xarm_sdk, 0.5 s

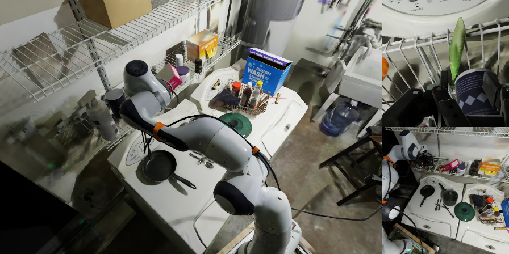R 755 147 389, 42 3 -91, -2 100 2, 40. Camera 92 306 1056, 51 -36 -78, -58 -81 0
arm.set_servo_cartesian([755.4, 146.7, 389.0, 178.7, 24.8, -179.3])
arm.set_gripper_position(408)

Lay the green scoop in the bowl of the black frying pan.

arm.set_servo_cartesian([758.1, 147.8, 390.1, 180.2, 25.1, -179.6])
